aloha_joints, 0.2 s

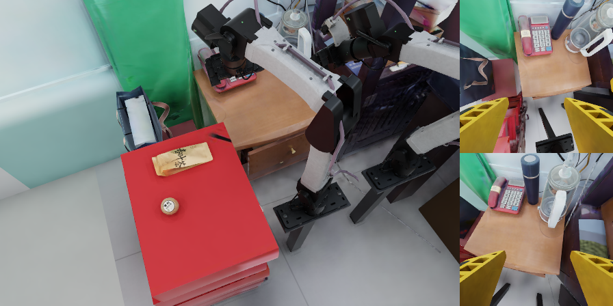R joints 17 72 59 -31 3 2, 348 -49 216, 69 17 -70, 24 -97 0, 93. L joints 26 93 103 -79 22 27, 339 244 283, 47 -20 -86, -14 -98 15, 82. Camera -241 468 916, 48 -16 -86, -38 -92 -4
[0.447, 1.615, 1.796, -1.381, 0.391, 0.475, 0.87, 0.303, 1.259, 1.028, -0.550, 0.053, 0.040, 0.99]

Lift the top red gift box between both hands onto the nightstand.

[0.604, 1.512, 1.767, -1.427, 0.453, 0.528, 0.87, 0.307, 1.261, 1.032, -0.554, 0.047, 0.041, 1.00]
